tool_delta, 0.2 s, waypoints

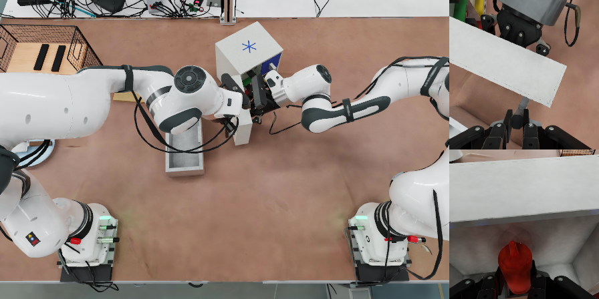R 56 943 491, -74 67 -5, -9 -2 100, 34. L 5 838 410, 24 96 17, 57 -1 -82, 17. Camera 1044, 0 94 34, 100 0 0

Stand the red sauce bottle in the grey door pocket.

R500502498500501501466 L500500500500500500483
